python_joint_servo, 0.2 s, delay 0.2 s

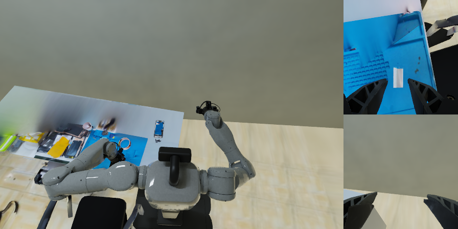R joints -64 -51 62 -106 71 46 -41, 578 -199 227, 82 8 -57, 9 -100 0, 79. L joints -15 11 53 -115 12 -3 -56, 194 362 33, -5 -17 -98, -95 31 0, 33. Camera -191 7 1265, 55 2 -83, 6 -100 2
right.servo_j([-1.112, -0.891, 1.088, -1.854, 1.238, 0.811, -0.717])
right.gripper.move(0.079)
left.servo_j([-0.262, 0.191, 0.924, -2.003, 0.205, -0.053, -0.983])
left.gripper.move(0.033)

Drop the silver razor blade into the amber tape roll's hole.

left.servo_j([-0.256, 0.155, 0.959, -1.979, 0.195, -0.043, -0.937])
